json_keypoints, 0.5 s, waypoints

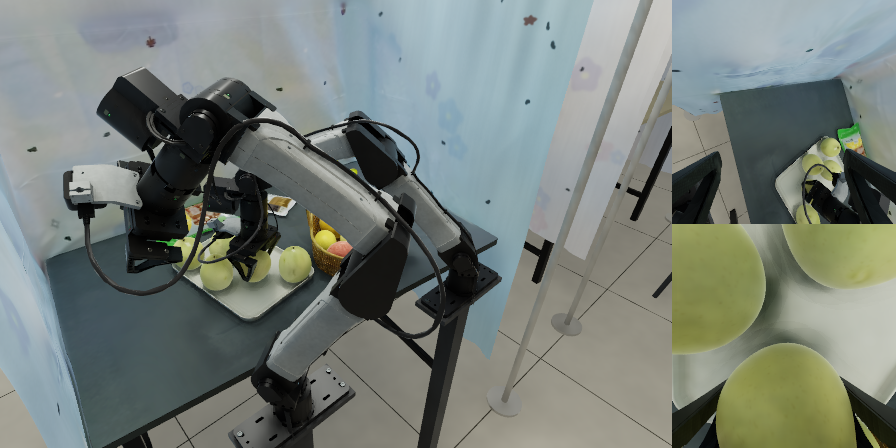R 336 93 50, 6 8 -100, 44 -89 -4, 76. L 167 354 360, 52 40 -76, 85 -32 42, 98. Camera -384 459 719, 62 -53 -58, -65 -76 -1
{"right": {"points": [328.8, 84.2, 169.6, 315.1, 136.1, 52.1, 357.6, 50.7, 48.2]}, "left": {"points": [104.1, 306.1, 450.6, 216.9, 334.5, 384.6, 116.7, 372.7, 335.3]}}

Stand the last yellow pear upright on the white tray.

{"right": {"points": [326.6, 82.6, 156.3, 314.0, 128.7, 38.3, 351.9, 52.4, 35.2]}, "left": {"points": [104.1, 306.1, 450.3, 216.8, 334.5, 384.3, 116.7, 372.6, 335.0]}}
